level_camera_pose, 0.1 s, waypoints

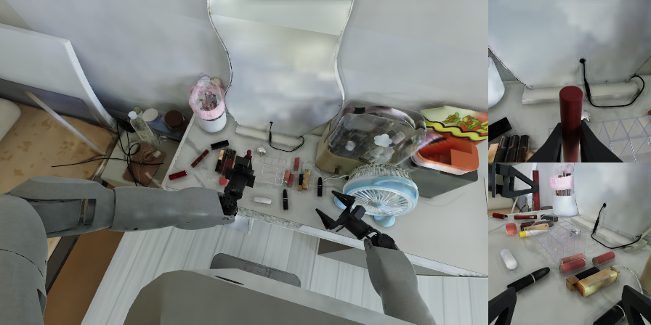R 295 837 215, -71 6 70, 70 0 72, 89. L 17 786 360, 33 24 91, 94 1 -34, 15. Base. Head 15 66. Camera 931, 0 92 40, 100 0 0
R574709304429506570570500572089 L504696340533524591594501466015 B500500500 E500500

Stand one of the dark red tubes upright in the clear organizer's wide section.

R574709304429507570570500571089 L506696340535517592593501464009
